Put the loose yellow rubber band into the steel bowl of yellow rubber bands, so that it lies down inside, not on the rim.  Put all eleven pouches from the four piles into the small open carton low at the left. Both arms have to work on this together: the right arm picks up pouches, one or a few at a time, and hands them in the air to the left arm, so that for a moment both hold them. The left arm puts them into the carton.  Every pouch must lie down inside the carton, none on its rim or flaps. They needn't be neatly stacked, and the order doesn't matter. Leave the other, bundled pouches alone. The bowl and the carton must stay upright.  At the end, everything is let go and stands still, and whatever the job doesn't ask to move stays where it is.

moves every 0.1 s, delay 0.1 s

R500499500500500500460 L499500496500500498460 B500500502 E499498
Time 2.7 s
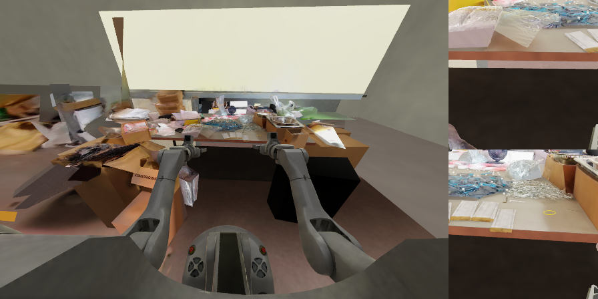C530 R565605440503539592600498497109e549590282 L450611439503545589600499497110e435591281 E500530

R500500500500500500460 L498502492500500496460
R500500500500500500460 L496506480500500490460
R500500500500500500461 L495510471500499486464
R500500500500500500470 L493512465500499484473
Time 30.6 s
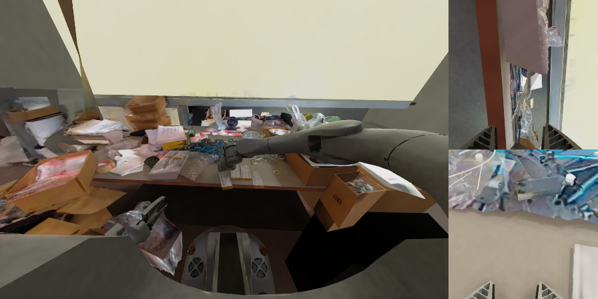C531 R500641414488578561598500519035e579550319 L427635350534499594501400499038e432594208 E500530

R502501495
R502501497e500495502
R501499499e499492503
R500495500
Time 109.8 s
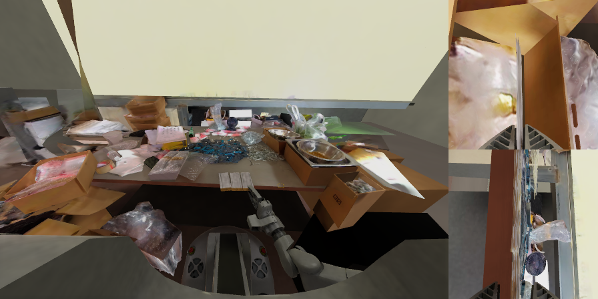C531 R535641378470500595500400500026e607589246 L359674311460583538524469592005e407573198 E500530

R500498505500499500479 L499515509
R500499503500499500479 L500519510
R501499502500500500495e498502497 L501519509
R501499501e497502496 L499514508
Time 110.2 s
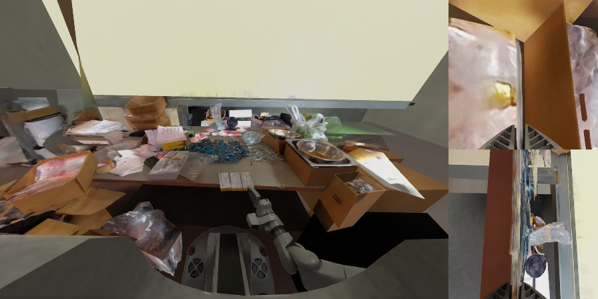C531 R535640380469500595500400499006e607589247 L360682314459583538524469592005e408577202 E500530

R500498496 L500511507
R500492497 L500509506
R499490495 L500504505500501501515
R497490493501499499500 L500501503500501501515
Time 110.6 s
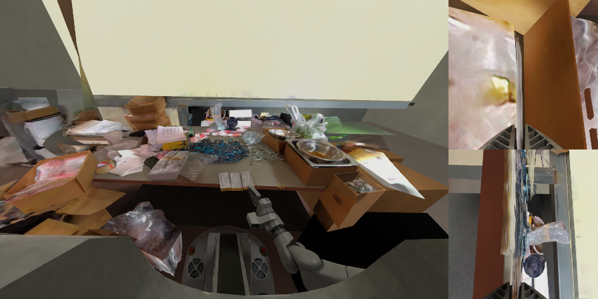C531 R535638378469500595501400500006e608589245 L360685315459583538524469592010e408579205 E500530

R492490490501497500500 L500494501500501501510
R488491488500496500500 L499488499
R478495483499494500500 L498478495
R472497481500493499500 L501473492
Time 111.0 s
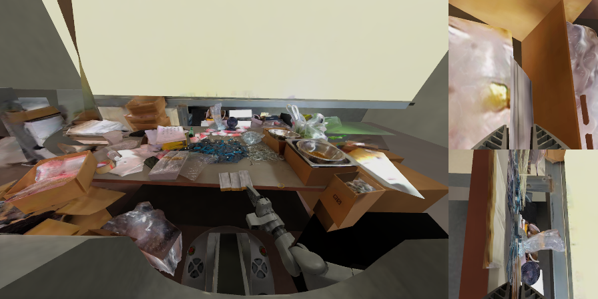C531 R529635373464499593501400500006e610587244 L358680315458582539524469592018e407577203 E500530

R473498482500494500500 L501469490
R475498484500494500500 L501467489
R477497486500495500500 L502470489
R478497487500495500500 L504470490
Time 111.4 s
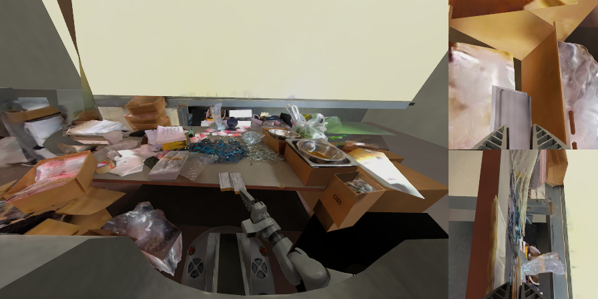C531 R519635366456500590500400500006e610587244 L357667311458582539524469592018e406571197 E500530

R477496488500494500500 L504468490500501499500
R477496488500494500500 L504468491
R474495485500494500500 L512471498504503497515
R470496483500493500500 L521472507507505495515e500478483
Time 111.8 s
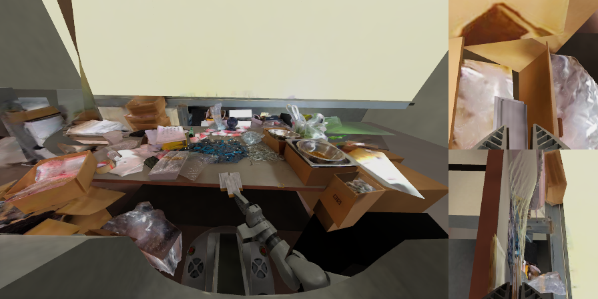C531 R509634359448501586499400500006e610587244 L359652310462581544525463590027e406564190 E500530

R478496489501495501500e499501507 L517484505505504496509e497481489
R480496493501496501500e498501508 L518489510506504497500
R479494496501496500500 L524488519509505495500
R477496495501495500500 L525488519509505494500
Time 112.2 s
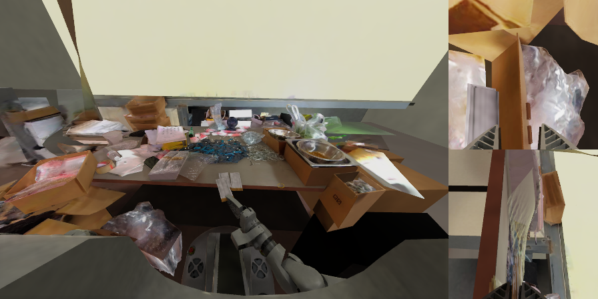C531 R501634355443500582500400500006e609587246 L366647314469579553527454584032e407559187 E500530

R475496494501494500500 L527489519509505494500e503493494
R473497494500494500500 L529489520510506493500e503494494
R474497495500495500500 L526490518510505493500
R473497496501495500500 L526491518510505494500
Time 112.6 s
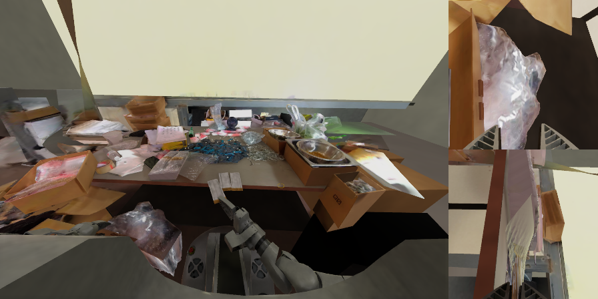C531 R490633352437500577500400500006e607589248 L377641324481571568528438573032e409558184 E500530

R470498497501494500500 L529491519511506493500
R474498498500495500500 L527493516509506493500
R472497501500495500500 L527494515509506493500
R468498502501494500500 L531494518511506492500
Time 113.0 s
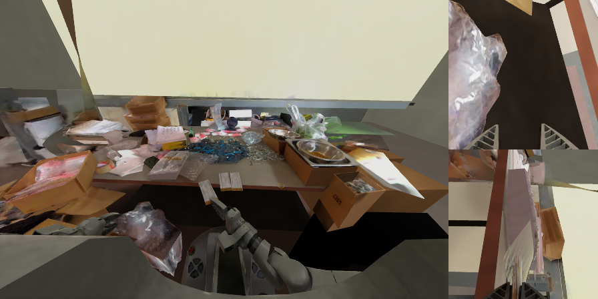C531 R481633351432500573500400501006e604591252 L386637330492563577527427563032e411559184 E500530

R474497503501495500500 L524496514509505494500
R473497503500495500500e489504517 L525495514510505494500
R467498503500494500500e486505521 L531494517513506492500
R476496506501496500500 L522497512508505494500
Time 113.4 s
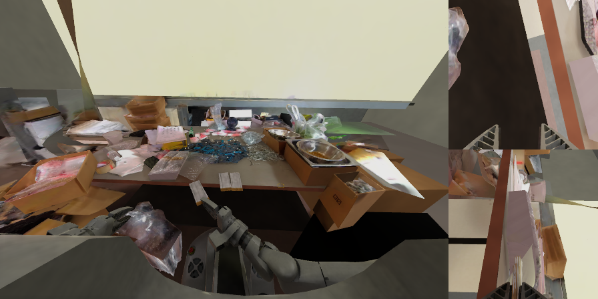C531 R468633352426500567500400500006e599593258 L398635337504549587522414547032e412563185 E500530

R474496506501496500500 L521499511509505494500
R467500504500494500500 L529496515513507492500e506519510
R475498504500495501500 L522500510508505495500e506516508
R475498504500496500500 L522500510509505495500
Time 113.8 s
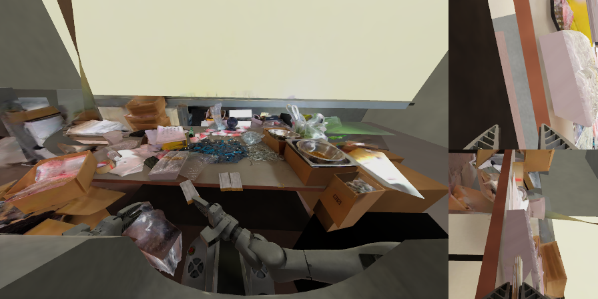C531 R459633353422500563500400500006e594595263 L405633341513537592518408535032e413567187 E500530

R468499504500495500500 L528499512513507493500
R475497503500496500500 L521502508508505494500
R478498503500496500500 L519501509508505495500
R478500503500496500500 L524499510510506494500
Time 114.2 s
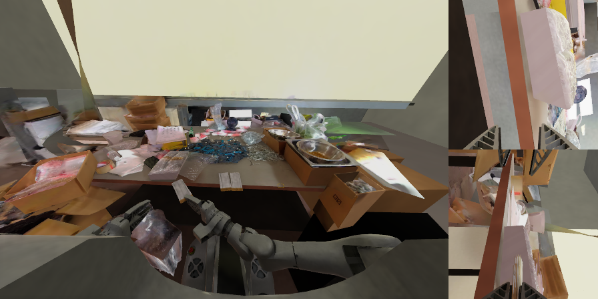C531 R448632354418500557500400500006e587596268 L415633345523519595510402517032e413573192 E500530

R479499503500496500500 L523501509509505494500
R483499502 L518500508508505495500
R487499502500498500500 L516500506506504496500
R489499501e493499509 L514500506505503497500
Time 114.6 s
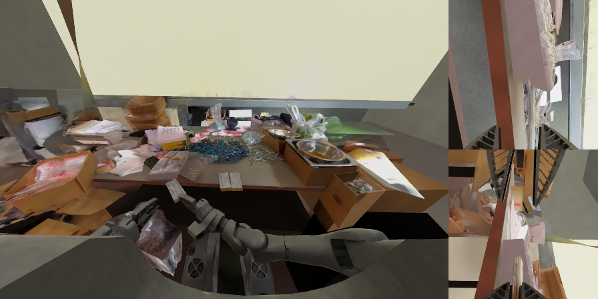C531 R443632354416500554500400500006e584596271 L420633347528509596505400508032e412577197 E500530

R491499502500499500500 L513500505504503498500
R493496505 L511501504503503498500
R496498504500499501500 L509501503502503499500
R495499502 L509501503502502499500
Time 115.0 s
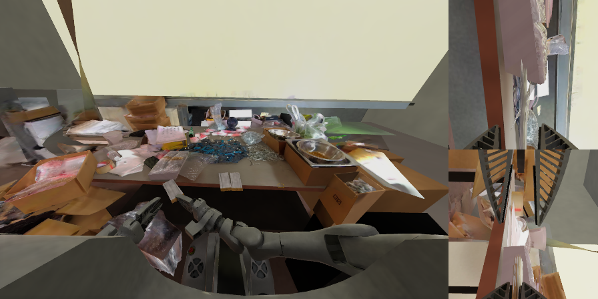C531 R440633354415500553500400500006e582596273 L423633348531503595502400503032e412579201 E500530

R493498502 L510500503503502499500
R492498502500499500500 L510500503503503498500
R495499502 L507501502
R498500501 L506501501e503504502
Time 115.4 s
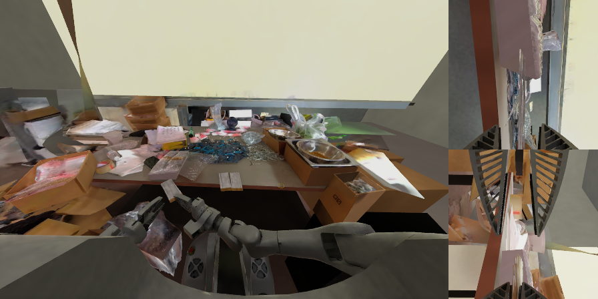C531 R438632355415500552500400500006e580596274 L424632349532499595500400499032e412581203 E500530

L505501501
L504500501
L504501501
L504501500
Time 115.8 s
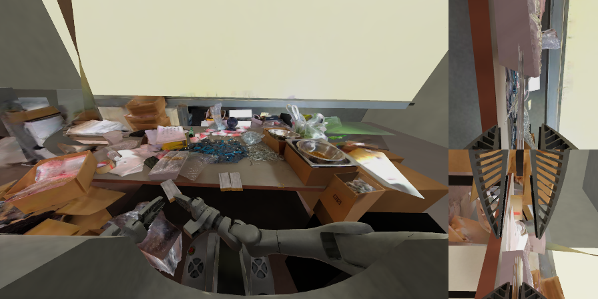C531 R437632355414500552500400500006e580596274 L425632349533499594500400499032e412581203 E500530

L503501500
L502501500
hold
hold
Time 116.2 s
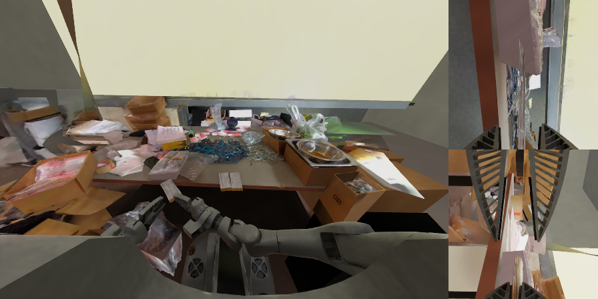C531 R437632355415500552500400500006e580596274 L426633349533499594500400499032e412582204 E500530

hold
L502500505500500500494
L504500511500500500494
L507500521500500500495
L509499529
L508498533
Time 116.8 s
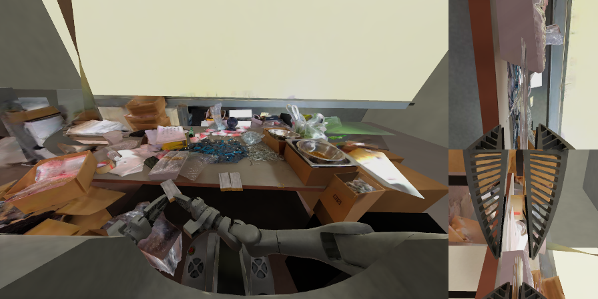C531 R437632355415500552500400500006e580596274 L429633356534500594500400500026e413584207 E500530

L507498534
L504497526
L502497518
L499499509500498500479
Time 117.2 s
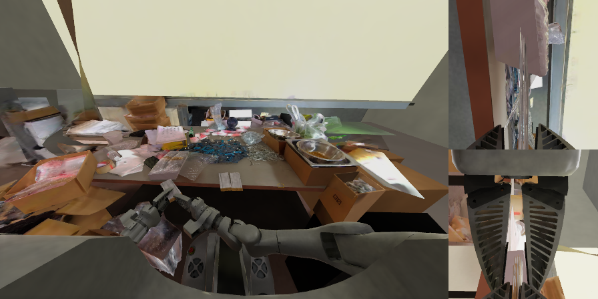C531 R437632355415500552500400500006e580596274 L432633366534500594500400499019e414588213 E500530

L498500504500499500479
L498499502500499500494
L498499501
L498499501
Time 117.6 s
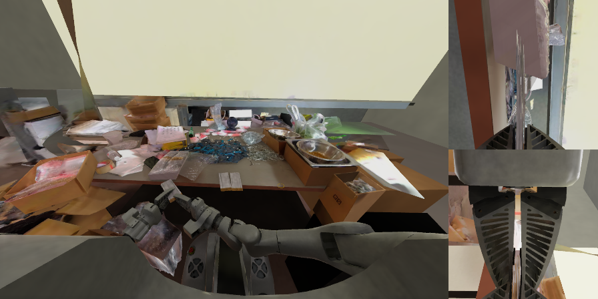C531 R438633355415500552500400500006e580596274 L433633366534500594500400500008e414589214 E500530

L498499501
L498499501
L498499501
L498500501
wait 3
R500500500500500500522
R500500500500500500522
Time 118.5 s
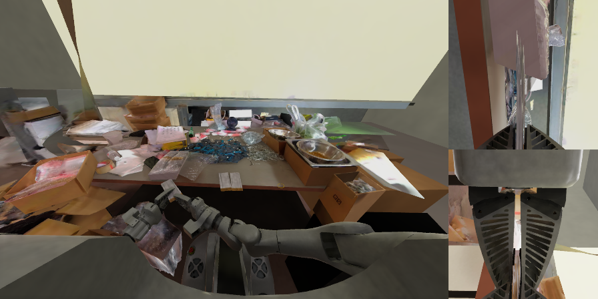C531 R437632355415500552500400500020e580596274 L432633367533500594500400499008e414589214 E500530

R500500500500500500513
hold
hold
hold
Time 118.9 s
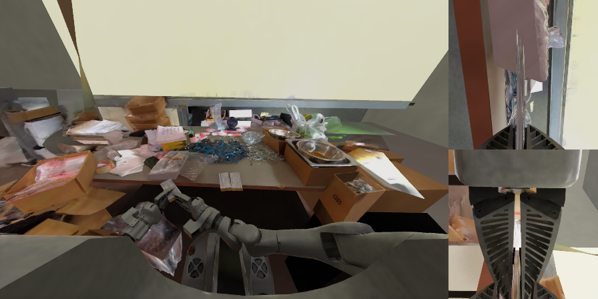C531 R437632355415500552500400500027e581596274 L432633367533500594500400500008e414588213 E500530

hold
R505500497 L497500496499500501500
R510500494 L493500493497499502500
R522503491 L487500487493497504500
R532504488500502500500 L481500481491496506500
R527505491 L485501484493497504500
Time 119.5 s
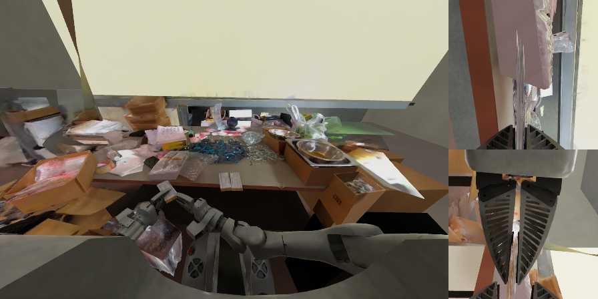C531 R444631352415499552501400499027e586595271 L426632363529509595506400508008e415586208 E500530

R528507496499504499500 L485502484493497504500e506491480
R534506500500507499500 L479501481491496506500e508489476
R538507501500508499500 L480500479490496506500
R538507504499508500500 L482501478490496506500
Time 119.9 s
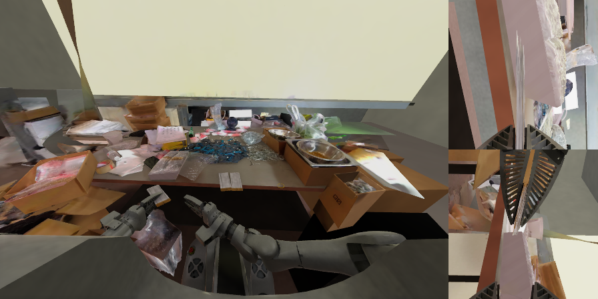C531 R456633350419500558500400500027e594594266 L417633356523522595512403520008e416581199 E500530

R539506508500509500500e516494490 L479501478490495506500
R539507510500510499500e514495491 L477501479490495506500
R538507509499510499500 L477502479490495506500
R538507509499510500500 L477502479490495506500
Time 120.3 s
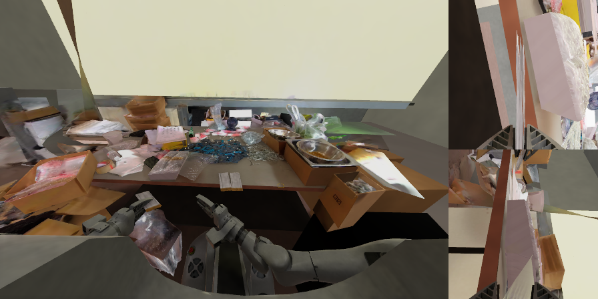C531 R471634353427499568500400499027e599592261 L408634348513537592519408534008e417575191 E500530

R538507509499510500500 L477503480490495506500
R539508509499510500500 L477503480490495506500
R540507509500510500500 L476504479490495506500
R538507508500509499500 L477504480490495506500
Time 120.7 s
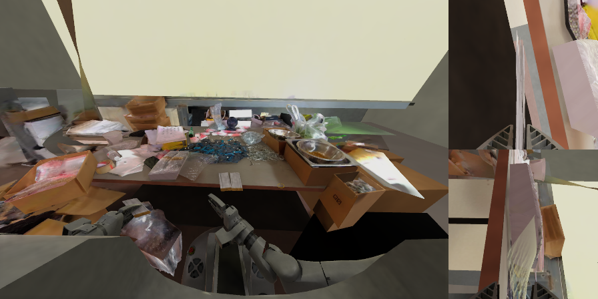C531 R487636357437499578501400499027e603591256 L397636339502553585524417551008e417570186 E500530

R538507508499509499500e509495493 L477505480490495506500
R539507509499510500500 L477505480490495506500
R538507507499510499500 L477506480490496506500
R538507507499509499500 L477506481490496507500
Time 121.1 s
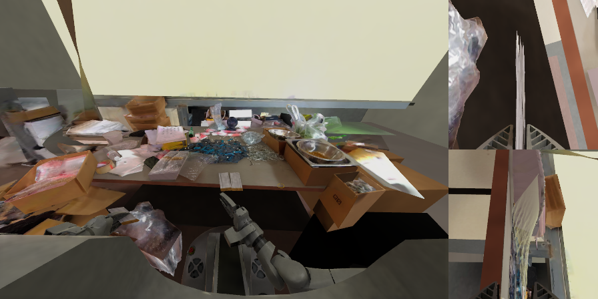C531 R501638360448499585500400499027e605590252 L387639330492564576526428564008e417567184 E500530

R539507508500510500500 L476507481490495507500e500499499
R539507508500510500500 L476507481490495507500e500500500
R536509507499509499500 L474508481490495507500
R535508507499508499500 L472509480490495507500
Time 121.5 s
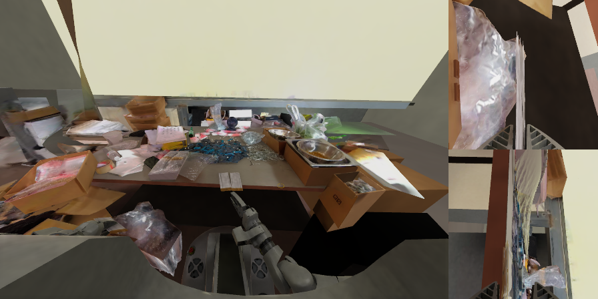C531 R514639363458499591500400499027e606589249 L378643322482573566527439574008e416566184 E500530

R530506506499507500500 L475507483491496507500
R522505504499506500500 L475507483491495507500
R515504503499504499500 L475508483491495507500
R512503502 L478507485491496506500e485493506
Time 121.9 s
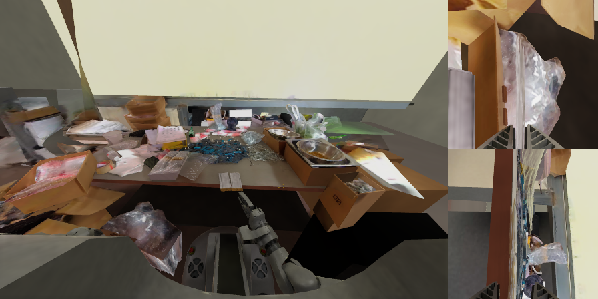C531 R523640365464500593500400500027e607589246 L367647313470579553527454585008e412565186 E500530

R509502503500502500500 L486504492495498504500e484490504
R505502502e497503493 L488504491495498504500
R502503501e497503493 L487506489495498504500
R500505498 L487505490495498503500
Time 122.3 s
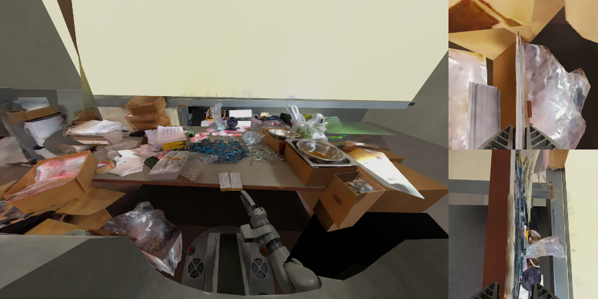C531 R524640365466499594500400499027e607589245 L363649310465581547526460588008e409563187 E500530

R501503500 L489505492496498503500e486490505
R501502501 L491503495497498503500e485488505
L492502494497499502500
L495501495
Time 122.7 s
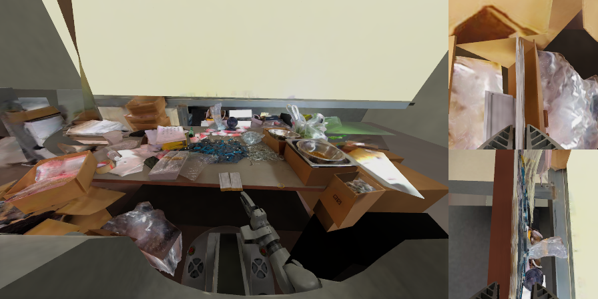C531 R524641365466499594500400499027e606590244 L359651308462582542525465590008e405560189 E500530

L495502496498499501500
Re498502493 L495503495498499502500e488489504
Re497502492 L494502496498499502500e485486505
R499503496 L494502495497499502500
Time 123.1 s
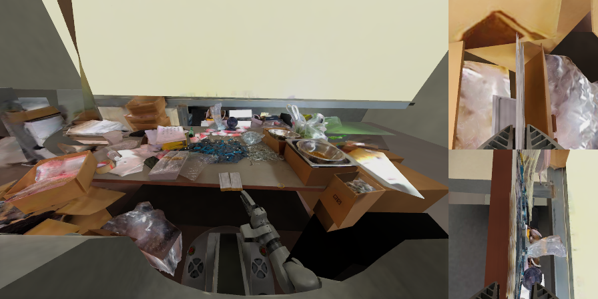C531 R524641365466500594500400500027e606590244 L357651306459582540525468591008e402558190 E500530

L498502497
hold
hold
hold
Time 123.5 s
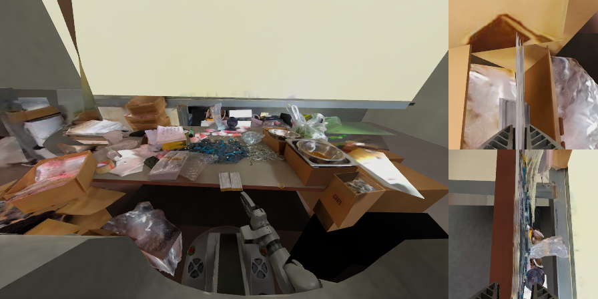C531 R524641365466500594500400500027e606590243 L357652306459583539525469592008e401557191 E500530

hold
hold
hold
R498500505 L500505502
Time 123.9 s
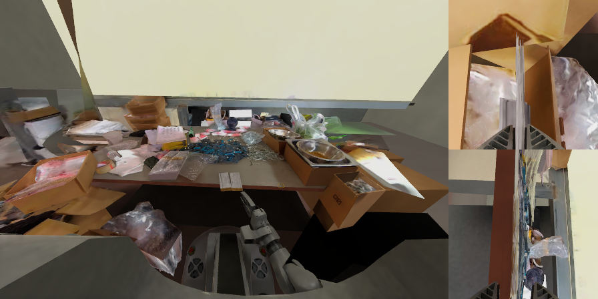C531 R524641365466500594500400500027e605590243 L357652306459583538524470592008e401558191 E500530

R496500509 L500511504
R494499518 L500521509
R493498524 L501529513e492510517
R495498519 L500520511e491503514
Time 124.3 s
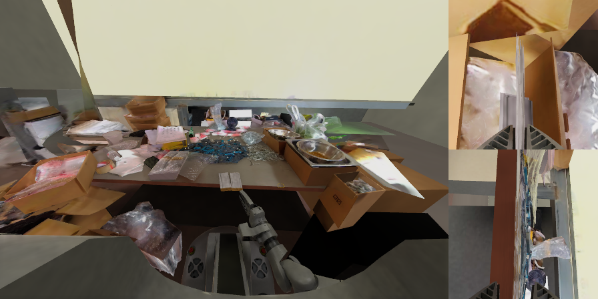C531 R522641370466500594500400500027e604591245 L359661308459583538524470592008e400561194 E500530

R495498518 L498519511
R494500521 L500528512
R495499519 L500522510
R497499515 L499521512
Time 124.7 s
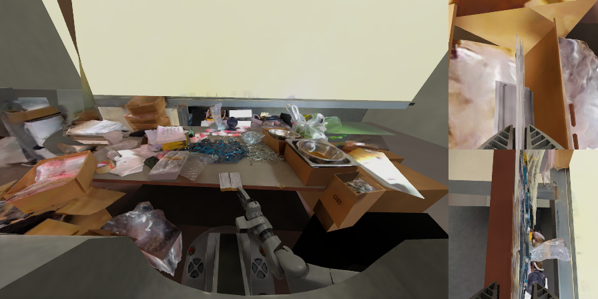C531 R519641377466500594500400500027e601593249 L359672311459583538525470592008e398566201 E500530

R497499513 L501529513
R499499510500500500479 L500525511
R500499505500500500479 L498517510
R502501503500501500494 L499513508
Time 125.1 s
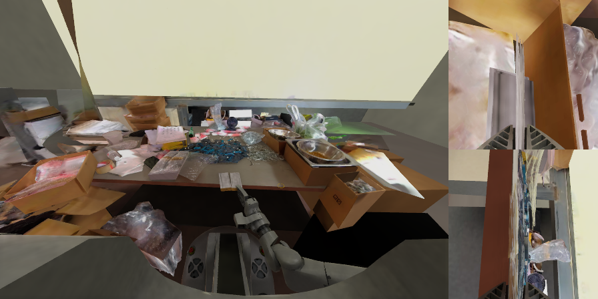C531 R518641379465500594500400500006e600594251 L360681314459583538525470592008e399570205 E500530

R502501503 L500511507
R503497501 L499505504501500500512
R504492500 L499501502501500500512
R501490496500499500500 L499494499501500500509e495493498
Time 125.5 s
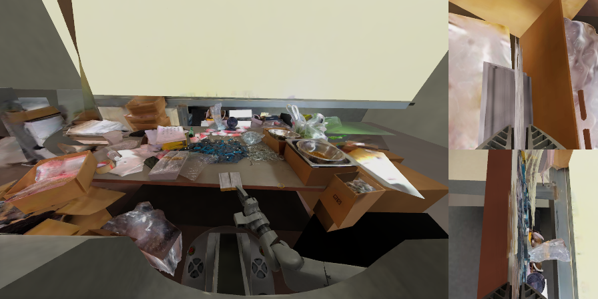C531 R519639379466499594501400500006e600593251 L360683316459583539525469592016e399571207 E500530

R498491493 L498489496e494489495
R494491489500497499500 L498479493
R491492485500496499500 L499474490
R487496482499495500500 L501470488
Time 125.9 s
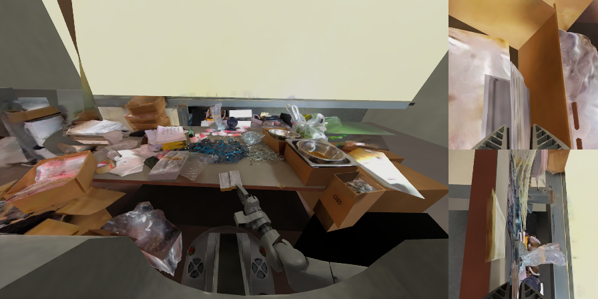C531 R517635376462499593500400499006e604591250 L357675314458582540524468592018e397567204 E500530

R484499480499494500500 L502469486
R484501481500494500500 L503473487
R483501481500493500500 L505473487
R480500479500493500500 L506470488500502498500
